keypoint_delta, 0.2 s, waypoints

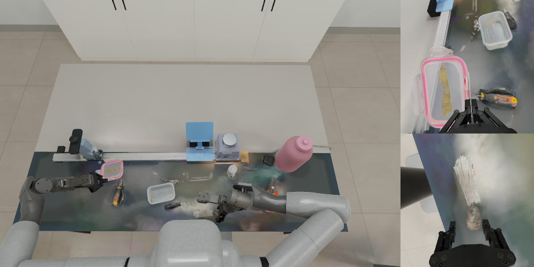R 92 1200 143, -24 97 -9, 21 15 97, 46. L -423 1120 276, 70 66 25, 16 20 -97, 2. Camera 1262, 1 91 42, 100 -1 0

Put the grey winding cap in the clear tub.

R505500499502502506500499497 L500500500500499505501500496
